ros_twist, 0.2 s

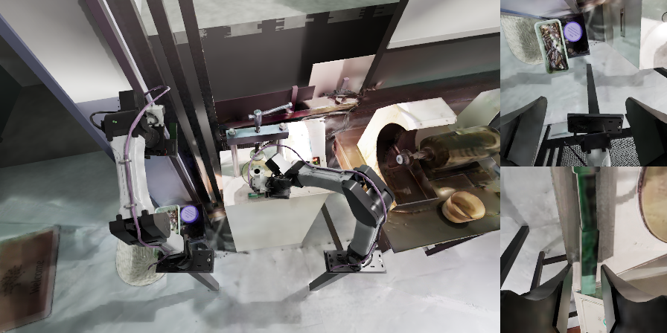R 267 -44 22, 14 34 -93, 99 5 16, 30. L 272 356 302, 46 1 -89, 2 -100 0, 87. Camera -193 48 959, 53 2 -84, 1 -100 -2

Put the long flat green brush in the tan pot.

right_twist: {linear: {x: 0.010, y: -0.001, z: -0.005}, angular: {x: 0.00, y: 0.00, z: 0.00}}
right_gripper: {position: 0.027}
left_twist: {linear: {x: 0.000, y: 0.000, z: 0.000}, angular: {x: 0.00, y: 0.00, z: 0.00}}
left_gripper: {position: 0.087}
